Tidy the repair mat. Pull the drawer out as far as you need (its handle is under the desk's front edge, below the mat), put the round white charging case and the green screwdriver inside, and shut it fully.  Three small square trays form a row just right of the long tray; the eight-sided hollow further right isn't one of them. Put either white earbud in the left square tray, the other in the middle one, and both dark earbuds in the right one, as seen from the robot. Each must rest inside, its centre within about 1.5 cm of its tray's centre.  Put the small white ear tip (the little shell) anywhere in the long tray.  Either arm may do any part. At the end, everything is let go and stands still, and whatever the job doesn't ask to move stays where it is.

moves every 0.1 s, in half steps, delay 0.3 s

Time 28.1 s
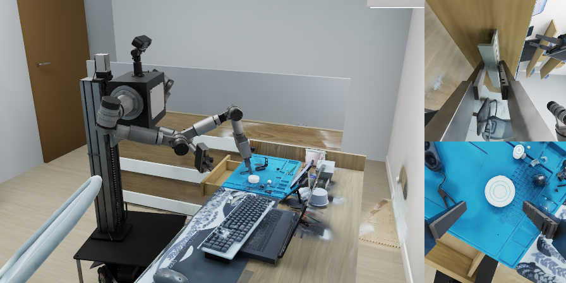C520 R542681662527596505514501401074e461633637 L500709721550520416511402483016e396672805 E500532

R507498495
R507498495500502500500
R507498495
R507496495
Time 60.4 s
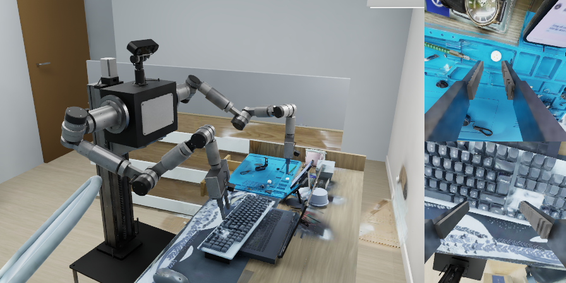C520 R510672548521598496476501403067e441640559 L588686670499600499477498403024e541627719 E500532

L476488586503516498500e489516578
L478490570503512498500e490510563
L484494544502506499500e493504539
L494498517e497502515
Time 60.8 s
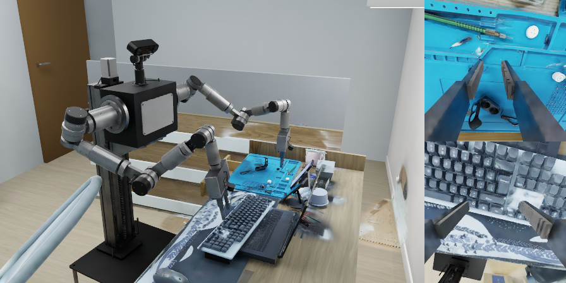C520 R510672548521598496475501403067e441640559 L584684687500600499466499406024e540631733 E500532

hold
hold
hold
hold
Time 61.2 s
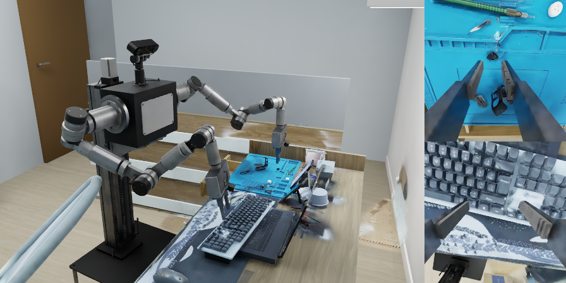C520 R510672548521598496476501403067e441640559 L582683693500600499464499407024e538632740 E500532

L498510501500500500512
L497522502500500500512
L498528504500500500505
L499520503
L498520501
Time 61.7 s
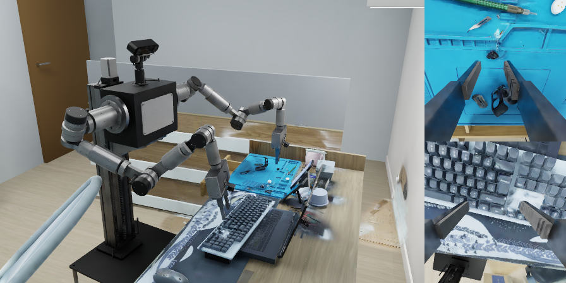C520 R510672548521598496476501403067e441640559 L581685693499600499463499407036e538633741 E500532

L498524501
L498528501
L500524500
L500516500
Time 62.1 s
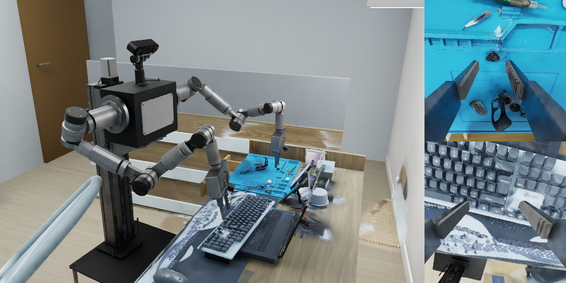C520 R510672548521598496476501403067e441640559 L581690693500600499463499407036e537636742 E500532

L500510500
L500506500500500500495
L500502500500500500495
L500500500500500500489
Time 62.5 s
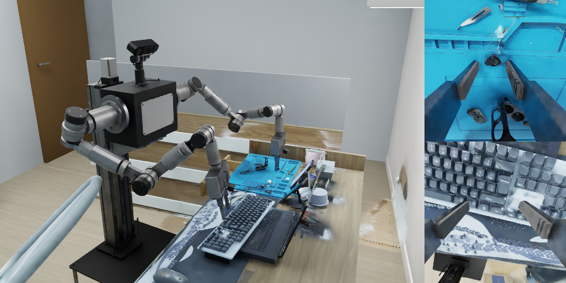C520 R510672548521598496476501403067e441640559 L581693693500600499464499407036e536637742 E500532

L500500500500500500489
L500500500500500500489
L500500500500500500489
L500500500500500500489
